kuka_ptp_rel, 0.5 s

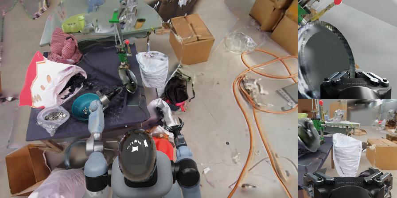R joints -97 79 35 128 9 -13 -5, 428 -215 136, 96 14 -24, 15 -99 3, 103. L joints 21 -74 -25 -45 -44 28 60, 726 117 192, 58 -81 13, -64 -35 68, 13. Camera -143 -44 1360, 52 -1 -85, -5 -100 -2

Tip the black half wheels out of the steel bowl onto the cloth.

L: PTP_REL {A1 -0.63, A2 0.86, A3 2.14, A4 2.43, A5 -4.21, A6 -0.23, A7 0.70}
L: GRIP(0.0)
